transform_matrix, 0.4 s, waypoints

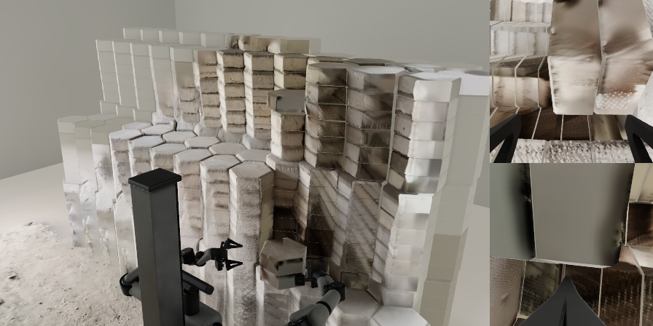R 587 -151 622, 47 87 -17, 8 15 99, 0. L 469 143 626, 60 -80 1, 1 -1 -100, 90. Base. Camera -894 -1050 1740, 71 61 -34, 65 -76 0
right matrix: -0.878 0.079 0.473 0.587 0.479 0.149 0.865 -0.151 -0.002 0.986 -0.169 0.622; gripper: 0.000
left matrix: -0.803 0.005 0.596 0.469 -0.596 -0.008 -0.803 0.143 0.001 -1.000 0.009 0.626; gripper: 0.090
base: 0.000 0.000 0.000

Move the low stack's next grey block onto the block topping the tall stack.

right matrix: -0.875 0.080 0.478 0.595 0.484 0.157 0.861 -0.137 -0.006 0.984 -0.176 0.622
left matrix: -0.804 0.005 0.595 0.469 -0.595 -0.008 -0.803 0.143 0.001 -1.000 0.009 0.626
